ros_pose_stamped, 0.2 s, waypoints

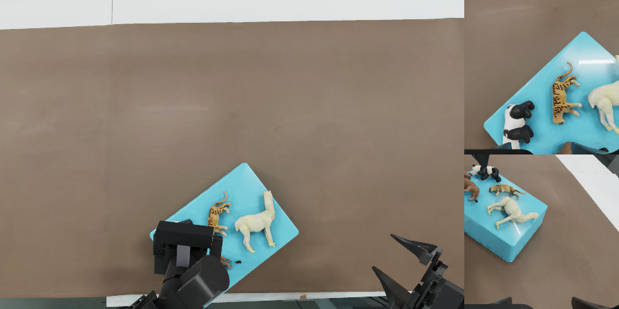R 290 -292 246, 51 66 -56, 86 -40 31, 74. L 295 104 205, 51 -4 -86, -14 -99 -3, 74. Camera 409 8 865, 14 1 -99, -2 -100 -1
right_pose: {position: {x: 0.2895, y: -0.2917, z: 0.2458}, orientation: {x: -0.704, y: -0.533, z: -0.454, w: 0.122}}
right_gripper: {position: 0.0740}
left_pose: {position: {x: 0.2955, y: 0.1037, z: 0.2049}, orientation: {x: 0.962, y: -0.070, z: 0.263, w: 0.003}}
left_gripper: {position: 0.0740}

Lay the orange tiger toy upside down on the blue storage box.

right_pose: {position: {x: 0.2898, y: -0.2964, z: 0.2460}, orientation: {x: -0.713, y: -0.523, z: -0.452, w: 0.117}}
right_gripper: {position: 0.0737}
left_pose: {position: {x: 0.2942, y: 0.1225, z: 0.2134}, orientation: {x: 0.962, y: -0.074, z: 0.263, w: 0.011}}
